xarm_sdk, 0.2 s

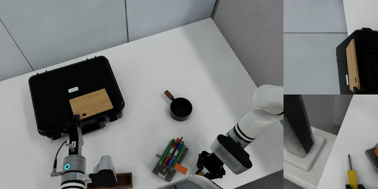R 180 -221 33, -16 46 -87, 94 34 1, 15. L 431 86 160, 95 -21 -23, -22 4 -97, 5. Camera 90 12 841, 45 -17 -88, -35 -94 0
right.set_servo_cartesian([180.4, -220.6, 32.7, 179.4, -29.1, 110.2])
right.set_gripper_position(207)
left.set_servo_cartesian([431.5, 86.0, 160.0, -103.0, -0.2, -102.3])
left.set_gripper_position(62)

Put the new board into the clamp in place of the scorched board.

right.set_servo_cartesian([178.3, -214.6, 19.6, 179.6, -29.7, 109.8])
right.set_gripper_position(0)
left.set_servo_cartesian([431.5, 85.9, 160.3, -102.9, -0.2, -102.3])
left.set_gripper_position(0)
